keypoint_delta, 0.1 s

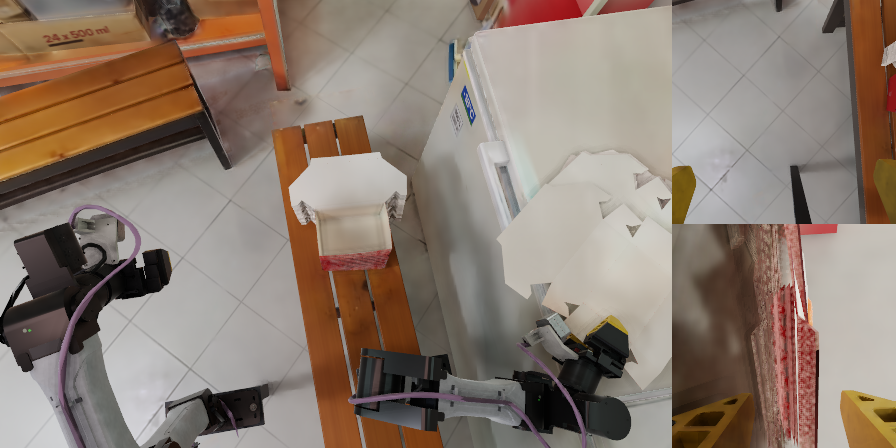R 468 770 52, 58 10 81, 6 -100 8, 44. L -351 717 147, -7 89 46, 99 -1 16, 94. Camera 1222, 0 96 29, 100 0 0

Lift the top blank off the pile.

R513500513503495498503504497 L500500500
